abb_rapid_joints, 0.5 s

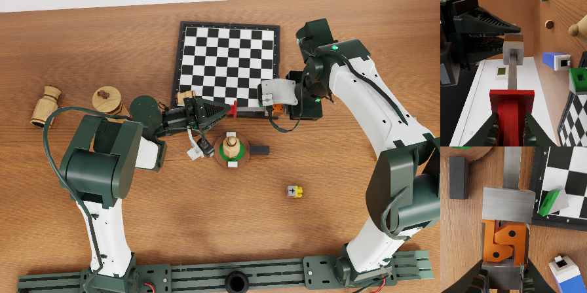R joints 11 107 85 -61 -13 -79, 359 -139 125, 8 23 -97, 100 0 9, 24. L joints -13 124 43 80 66 96, 363 8 127, 19 -98 0, 9 2 -100, 20. Camera 8 26 895, 33 0 -94, -5 -100 -1
T_ROB_R: MoveAbsJ [11.3,106.6,84.8,-61.5,-12.7,-78.6], vmax, fine, tool0;
T_ROB_R: g_MoveTo 23.7;
T_ROB_L: MoveAbsJ [-13.2,123.9,43.1,80.3,66.5,95.6], vmax, fine, tool0;
T_ROB_L: g_MoveTo 19.8;

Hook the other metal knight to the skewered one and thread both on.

T_ROB_R: MoveAbsJ [11.4,106.1,84.2,-61.2,-12.3,-78.6], vmax, fine, tool0;
T_ROB_R: g_MoveTo 64.2;
T_ROB_L: MoveAbsJ [-13.2,123.9,43.0,80.4,66.8,95.6], vmax, fine, tool0;
T_ROB_L: g_MoveTo 0.0;
